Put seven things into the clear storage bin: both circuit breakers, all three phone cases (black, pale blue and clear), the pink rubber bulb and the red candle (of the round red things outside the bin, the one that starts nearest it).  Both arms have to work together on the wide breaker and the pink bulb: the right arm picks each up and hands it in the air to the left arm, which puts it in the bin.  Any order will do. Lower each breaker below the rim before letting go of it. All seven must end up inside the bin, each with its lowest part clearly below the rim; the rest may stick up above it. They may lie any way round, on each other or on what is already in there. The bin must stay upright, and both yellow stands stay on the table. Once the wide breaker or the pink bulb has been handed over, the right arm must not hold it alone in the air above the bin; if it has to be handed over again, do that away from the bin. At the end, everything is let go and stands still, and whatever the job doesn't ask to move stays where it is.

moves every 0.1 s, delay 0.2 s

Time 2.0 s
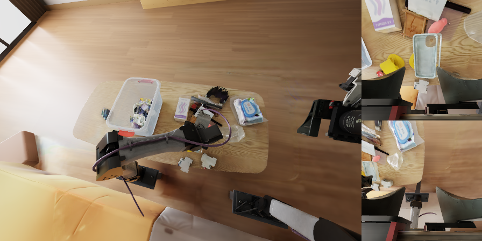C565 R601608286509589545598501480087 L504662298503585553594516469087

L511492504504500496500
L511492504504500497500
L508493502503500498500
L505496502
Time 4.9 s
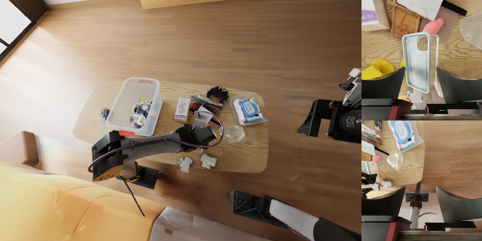C565 R601608286509589545598501480087 L507671298516585551595500470087

L500498501
hold
hold
hold
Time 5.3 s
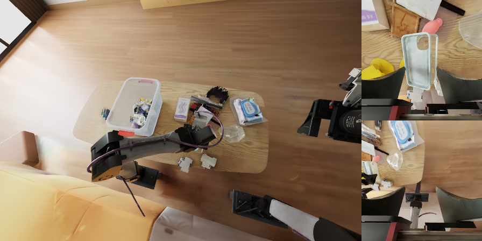C565 R601608286509589545598501480087 L507670298517585551595500470087

L499499501501500500460
L499499501501500500460
L499500501501500500460
L500500501501500500460
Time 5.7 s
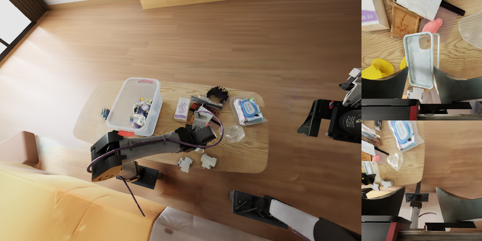C565 R601608286509589545598501480087 L507670298517585551595500470059

L500500501501500500460
L500500501501500500480
hold
hold
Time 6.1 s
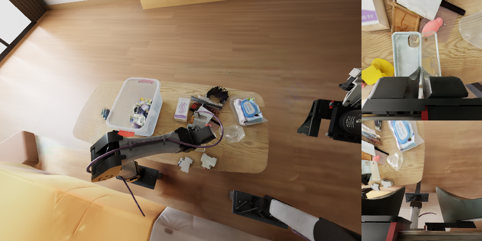C565 R601608286509589545598501480087 L507670298517585551595500469004

L501499501
hold
hold
hold
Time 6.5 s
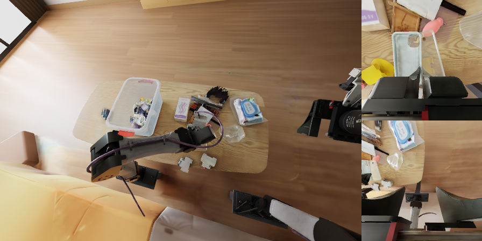C565 R601608286509589545598501480087 L507671298516584551595500470004

hold
L501493501
L501487502
L497470505501499500497
L497453509
L491435520504498497497
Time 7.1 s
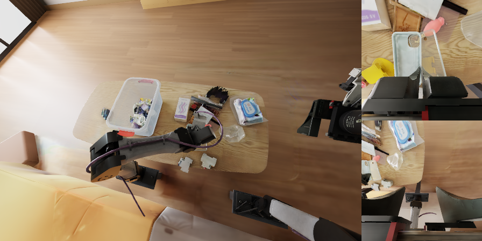C565 R601608286509589545598501480087 L505670298514585551595502469004

L483428527506498497497
L471432532507498498497
L464437535507499499497
L457443536505499501497
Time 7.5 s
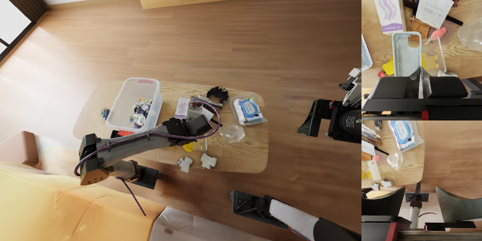C565 R601608286509589545598501480087 L499652303512584553596503472004

L455446536505500502497
L454451536504502501497
L452456535502503501497
L448464534500503501497
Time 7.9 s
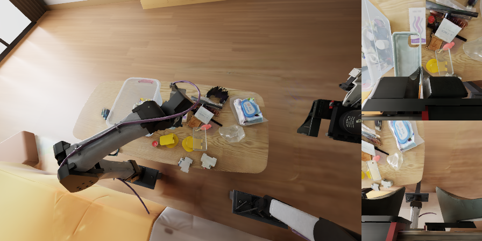C565 R601608286509589545598501480087 L483635316508580559598506479004

L447471534500504500497
L446483534498505499497
L446490534497506499497
L451504535496507498497
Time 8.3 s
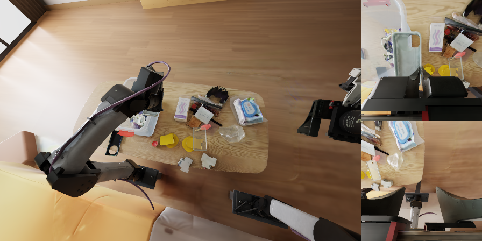C565 R601608286509589545598501480087 L461625329503579561599508485004

L456515537496507497497
L467537537493508497497
L473555533489509497497
L483572527486509497497
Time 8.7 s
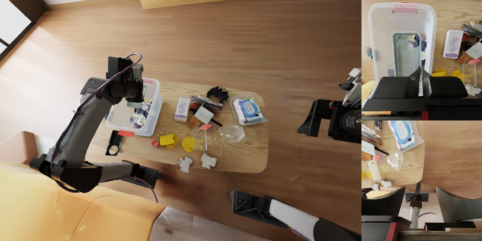C565 R601608286509589545598501480087 L440625341500580560599508489004

L487579523485508496497
L494579517486507496497
L498577512487506496497
L502564505490505496497
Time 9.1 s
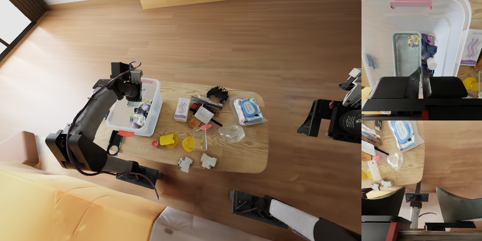C565 R601608286509589545598501480087 L430645351502585552599506485004

L504553501492504496497
L505536498494503496497
L506525498495502496497
L506517498496502496497
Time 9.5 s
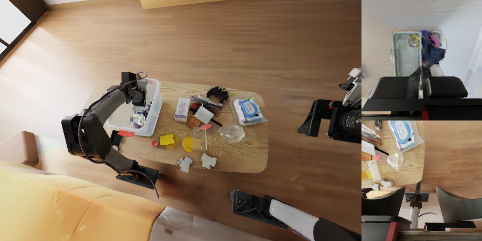C565 R601608286509589545598501480087 L429663353504589546598505482004

L506514499496502496497
L505513498496502496497
L505513498496501496497
L505513498496501496497
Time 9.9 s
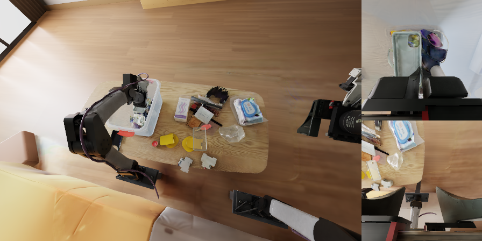C565 R601608286509589545598501480087 L429665353504589545598505482004

L505513498496501496497
L505510499497501496497
L503505499498501497497
L503503499
L503503499
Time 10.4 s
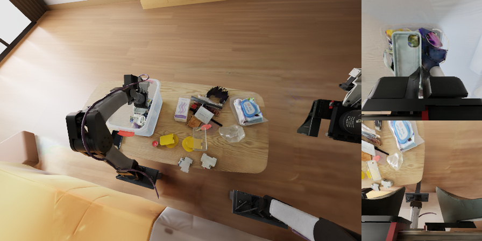C565 R601608286509589545598501480087 L429668353507590543598502481004

L503503499
L503502499
L503503499
L502502499
L502502499499500499515
L502502500499500499515
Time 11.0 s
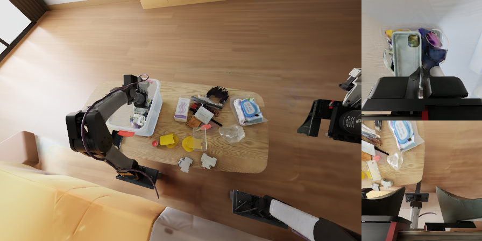C565 R601608286509589545598501480087 L429668353507590543598501480004

L501500500500499500511
L498494501
L497485501502499502500
L497478501502499502500
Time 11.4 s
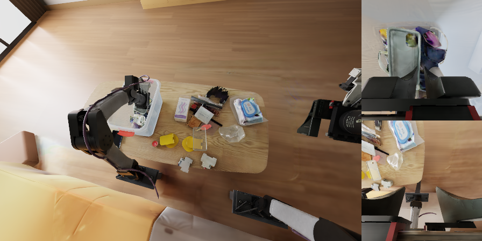C565 R601608286509589545598501480087 L431670353510591541598498480017

L498458502504498502500
L500436506507498502500
L506415505510497502500
L512404503513496502500
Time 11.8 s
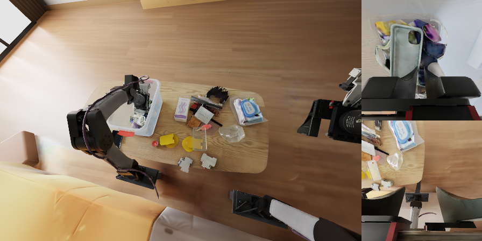C565 R601608286509589545598501480087 L431667349510593534598497480017

L524405495514496502500
L533412488513496502500
L545430481511495503505
L552445477510493503505
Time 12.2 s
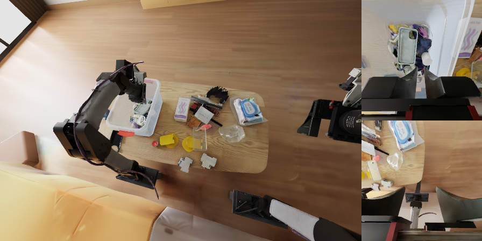C565 R601608286509589545598501480087 L436643346509592538598498482017

L559468472509492503520
L561482471510490502517
L558499471509489501526
L554513470508488501517
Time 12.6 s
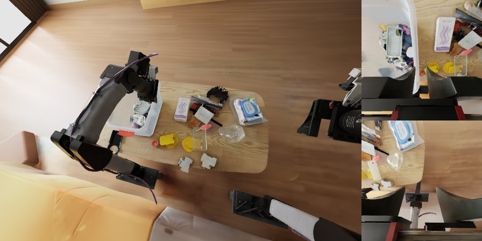C565 R601608286509589545598501480087 L454631339508591541598500480029

L551527472508487501526
L551533473508487501517
L550538474508488501523
L549543476507488502515
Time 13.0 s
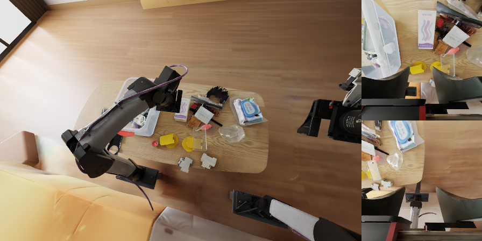C565 R601608286509589545598501480087 L480637326506589546599502483067

L548546476507489502510
L547546477507489502500
L542540481507490501500
L536535485508491500500
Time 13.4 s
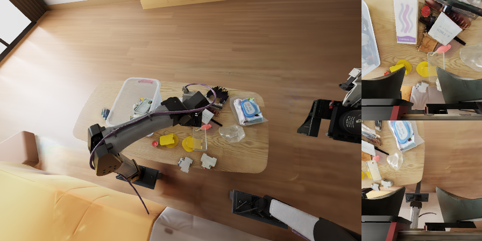C565 R601608286509589545598501480087 L499652315502587548599504488086

L527522493508492499500
L521512497508494499500
L514501504508495498500
L511494507508497497500
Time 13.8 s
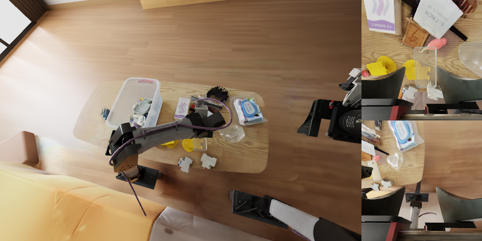C565 R601608286509589545598501480087 L509666307497587549600507494086

L509489509508498497500
L508489508507499498500
L507490507507500498500
L508490507506500498500
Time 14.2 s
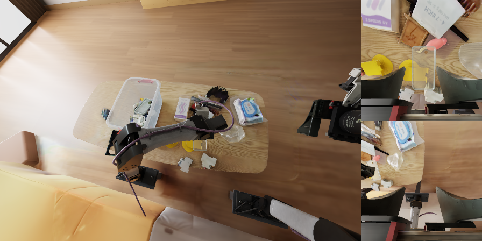C565 R601608286509589545598501480087 L511668307496586550600507497086

L505492506505500499500
L503493504504500499500
L501497502
hold
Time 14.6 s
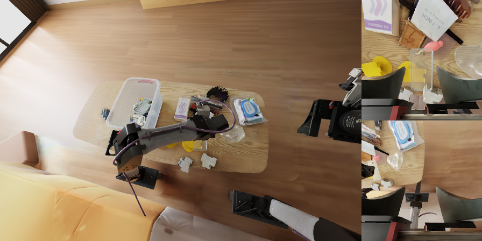C565 R601608286509589545598501480087 L512666309497584554600505497086

hold
hold
hold
L499507499497500497500
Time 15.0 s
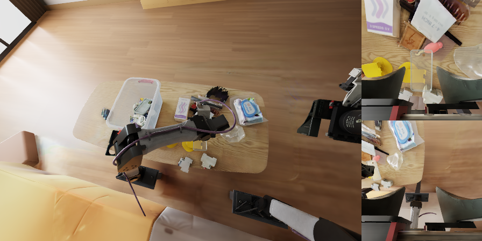C565 R601608286509589545598501480087 L512666309497583556600505497086

L499514498495501494500
L494522494494501496500
L490526490494501499500
L491519493496500500500
L492515495497500500500
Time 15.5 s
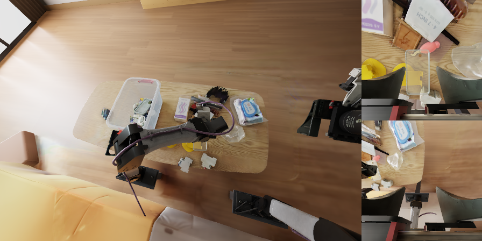C565 R601608286509589545598501480087 L515670308502584555600500496086

L493512496497500501500
L492511496497500501500
L492510496497499502500
L491510496496499502500
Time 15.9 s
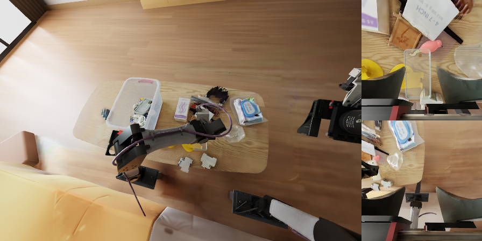C565 R601608286509589545598501480087 L515673308504584555600498496086

L491510496496500502500
L491510496496500502500
L491510496496500502500
L491510496496499502500
L491509495496500502500
L492509495496500502500
L492509495496500502500
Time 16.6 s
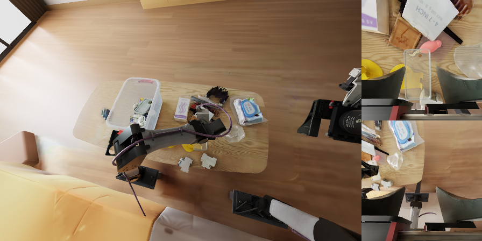C565 R601608286509589545598501480087 L515673308504584555600498496086

L492503496496500502500
L493497498497500502500
L494493499497500502500
L495489500
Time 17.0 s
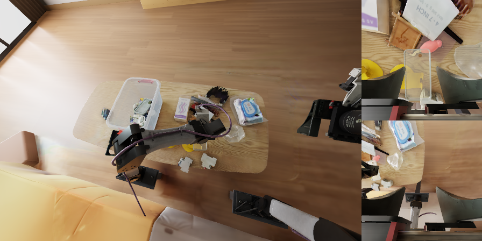C565 R601608286509589545598501480087 L514673308504584555600498496086

L500489501
L505487505501500497500
L505486506502500497500
L505486507502500497500
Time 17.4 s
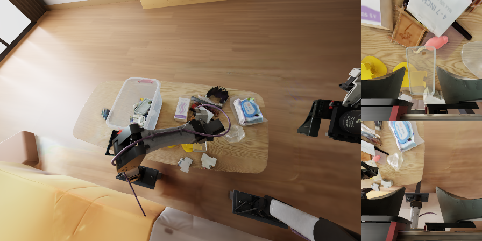C565 R601608286509589545598501480087 L511674306500586551600502496086

L505486507502500497500
L505486507502500497500
L505486507502500497500
L504488505
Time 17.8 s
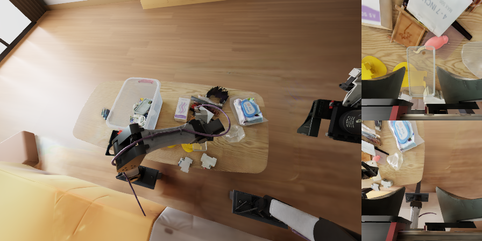C565 R601608286509589545598501480087 L511674306500586551600502496086

L503491503
L501495501
hold
hold
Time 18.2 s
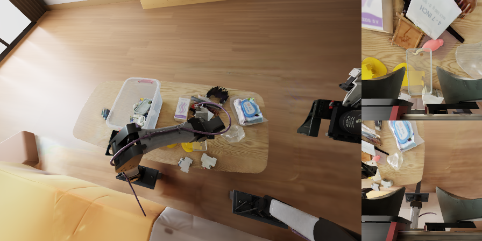C565 R601608286509589545598501480087 L513671308503586552600499496086

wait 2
L496500500500498500500
L493500501
L494501501
L494505500
L494510498
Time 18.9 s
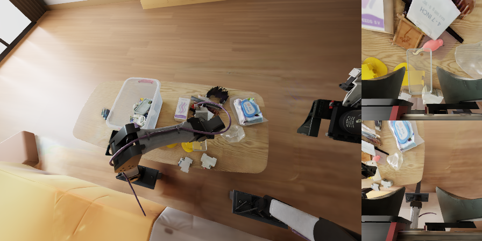C565 R601608286509589545598501480087 L513670308503585552600499496086

L494513497
L494514496
L495515496
L496516496
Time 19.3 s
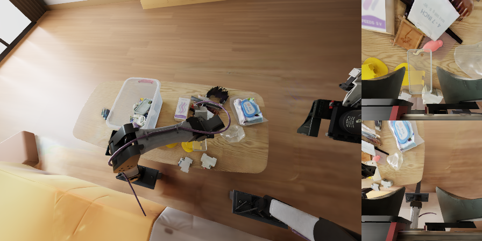C565 R601608286509589545598501480087 L512669308503585552600498497086

L496518496
L495520495
L495521494499498503500
L495519494499498503500
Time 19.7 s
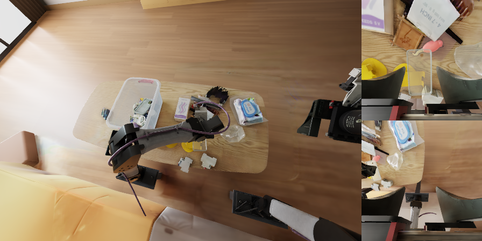C565 R601608286509589545598501480087 L512671308504585553600497497086

L495518496499498503500
L494518496499498503500
L494518496499498503500
L494518496499499503500
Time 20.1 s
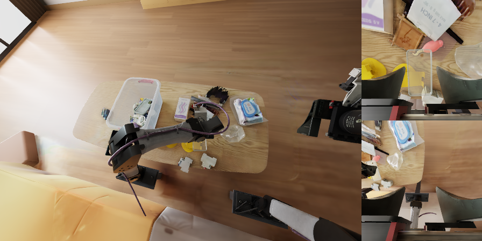C565 R601608286509589545598501480087 L512671308504585553600497497086

L494518496500499503500
L495516496499499504500
L497512497499499503500
L499508497
L500503498
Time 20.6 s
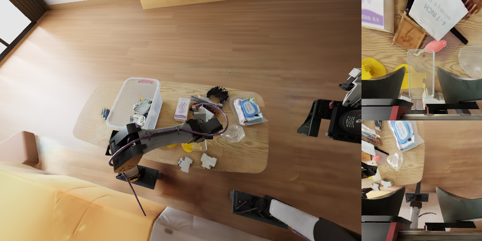C565 R601608286509589545598501480087 L511674308502585552600498499087

L500501498
hold
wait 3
L500501500500500500460
L500501500500500500460
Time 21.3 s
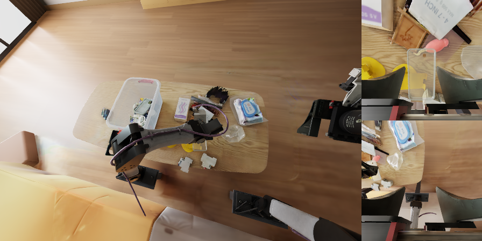C565 R601608286509589545598501480087 L511675307501585552600499499087

L500500500500500500460
L500500500500500500460
L500500500500500500460
hold
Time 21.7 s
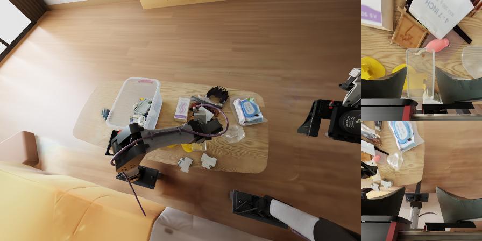C565 R601608286509589545598501480087 L511675307501585552600499499076

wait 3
L500494501
L500488502
L496470506501501500490
L494452510502502499490
L488432520504503497490
L482416529505504494490
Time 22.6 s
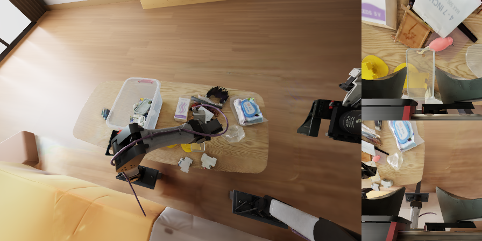C565 R601608286509589545598501480087 L509675306498586551600503499076

L471413538506504493490
L462419539506505493490
L454429537504506496490
L451434535503507497490
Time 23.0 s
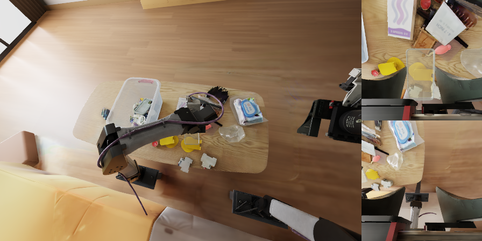C565 R601608286509589545598501480087 L500656314497585553600504498076

L450436536503508497490
L449437535504509497490
L446441534504509497490
L444444534504510497490
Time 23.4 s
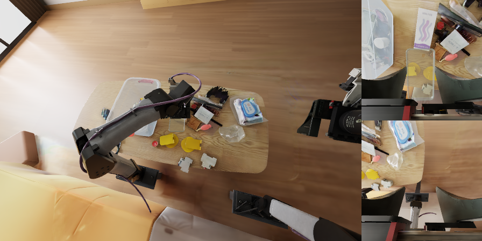C565 R601608286509589545598501480087 L482640326497585553600505498076

L441453534503510497490
L440460534504510497490
L439472532503511497490
L439481533502512497490
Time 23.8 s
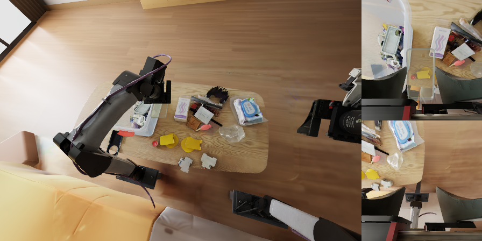C565 R601608286509589545598501480087 L461629339497585553600505497076

L444497534502512498490
L450512537501513498490
L461531535500513499490
L467546531498513500490
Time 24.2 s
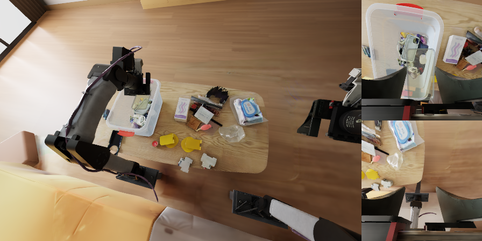C565 R601608286509589545598501480087 L438628350498585553600505496076

L476559523496512500490
L481565519496511500490
L488561513496509500490
L492555509497508500490
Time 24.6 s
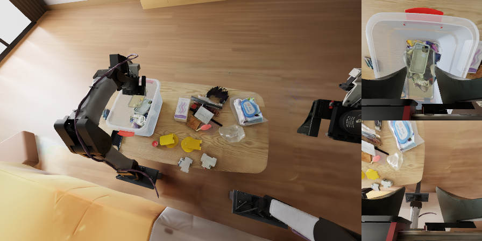C565 R601608286509589545598501480087 L426645361501586551599506488076

L497539507499506499490
L498526506500504498490
L499513505501503498490
L499506505502503498490
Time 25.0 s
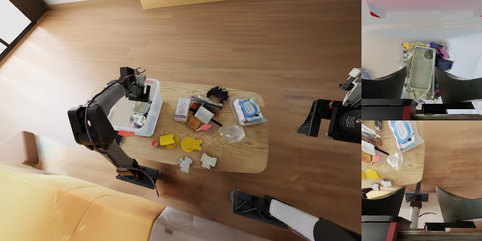C565 R601608286509589545598501480087 L424663363502589546598507483076

L499504503501502498490
L499503501501502498490
L499502501500502498490
L499502500500502498490
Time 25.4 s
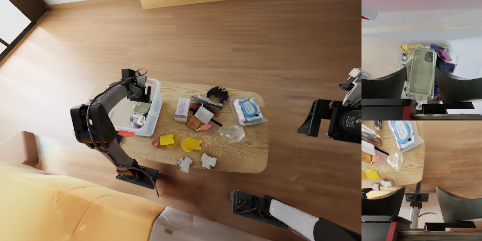C565 R601608286509589545598501480087 L424667365502588548598508482076

L498502499499502498490
L499502499499502498490
L499502499
L498501499
